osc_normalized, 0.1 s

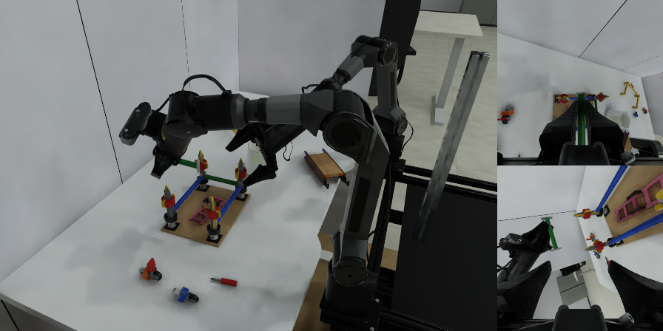R 278 190 175, 46 83 -33, -29 -21 -93, 99. L 408 284 219, 54 -41 -74, 0 -87 49, 12. Camera -31 842 643, 34 -77 -55, -91 -41 0

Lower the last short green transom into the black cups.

[-0.029, 0.051, -0.073, -0.005, 0.027, 0.009, -1.00, -0.014, 0.035, -0.076, 0.003, 0.005, 0.014, 1.00]
